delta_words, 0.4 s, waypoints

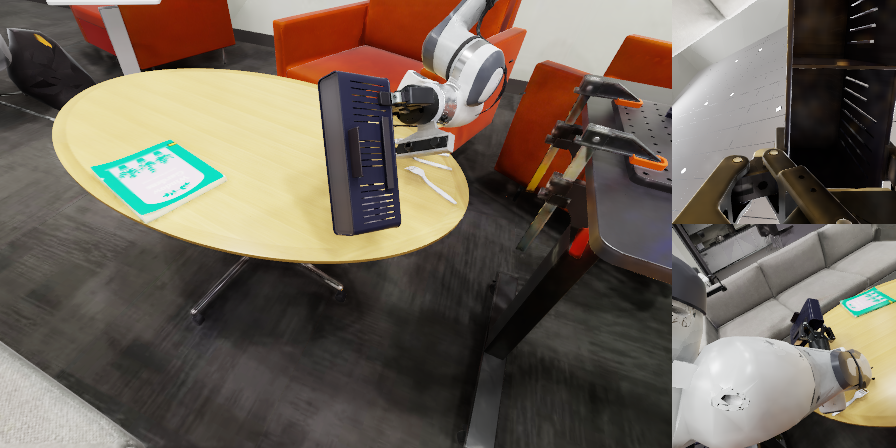R 64 245 545, -76 -27 -59, 63 -53 -57, 60. Camera 453, 2 70 71, 100 -3 0

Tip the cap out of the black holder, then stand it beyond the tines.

R left 2 near 6 ccw 1 tipleft 2 close 40
